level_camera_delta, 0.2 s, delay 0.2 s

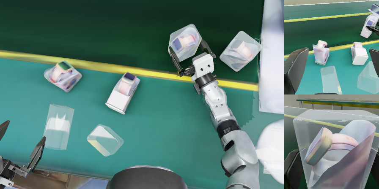R 87 798 268, -45 0 89, 89 2 45, 74. L -273 620 15, 39 29 88, 92 -2 -40, 82. Camera 874, -4 99 15, 100 4 0

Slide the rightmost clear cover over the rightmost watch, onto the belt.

R501500501500500500508 L500500500500500500501
